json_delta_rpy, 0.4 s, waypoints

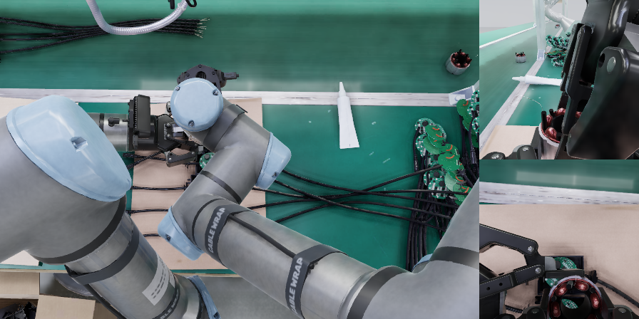R 452 83 90, 25 2 -97, 9 -100 0, 47. L 452 84 85, 9 -96 -26, -100 -9 0, 47. Camera 78 -7 973, 34 3 -94, 2 -100 -2

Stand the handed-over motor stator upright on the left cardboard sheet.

{"right": {"position": {"x": -0.1, "y": -0.2, "z": -0.1}, "rotation": {"roll": 0.1, "pitch": 0.0, "yaw": 0.0}, "grip": 0.74}, "left": {"rotation": {"roll": 0.1, "pitch": -0.1, "yaw": 0.0}, "grip": 0.08}}
